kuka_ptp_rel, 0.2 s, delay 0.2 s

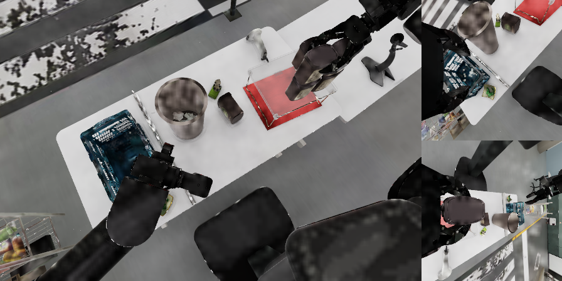R joints 47 -97 -30 -77 -53 -15 77, 412 -428 333, 11 70 -70, 99 -15 0, 65. L joints -82 60 -92 -136 -27 27 -83, 399 164 276, 27 2 -96, -60 79 -15, 88. Camera 208 104 956, 25 -16 -95, -54 -84 0

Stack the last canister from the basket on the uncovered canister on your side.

R: PTP_REL {A1 1.06, A2 -0.64, A3 0.22, A4 0.63, A5 -0.62, A6 -1.08, A7 -0.52}
R: GRIP(53.2)
L: GRIP(88.9)
